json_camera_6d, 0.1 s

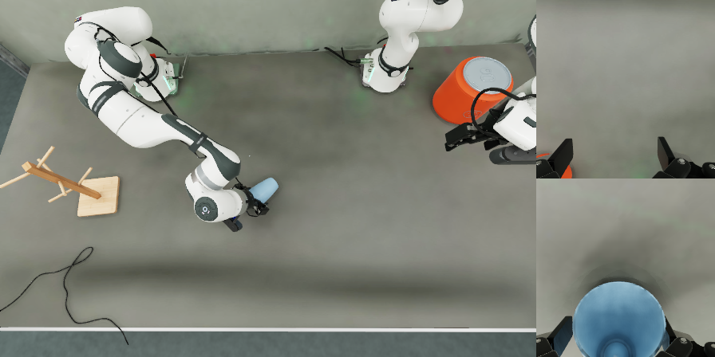R -39 73 1051, 36 -3 93, -72 -64 26, 89. L 474 -75 645, 3 28 96, -100 2 2, 89. Camera 1047, -5 -33 -94
{"right": {"position": [-0.039, 0.073, 1.051], "rotation": [-0.592, 0.766, 0.251, -0.720, -0.643, 0.263], "gripper": 0.089}, "left": {"position": [0.474, -0.075, 0.645], "rotation": [0.008, 0.960, -0.279, -1.000, 0.015, 0.024], "gripper": 0.089}}

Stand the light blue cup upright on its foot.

{"right": {"position": [-0.042, 0.071, 1.050], "rotation": [-0.594, 0.766, 0.247, -0.721, -0.643, 0.259], "gripper": 0.089}, "left": {"position": [0.474, -0.075, 0.645], "rotation": [0.008, 0.960, -0.279, -1.000, 0.016, 0.024], "gripper": 0.089}}
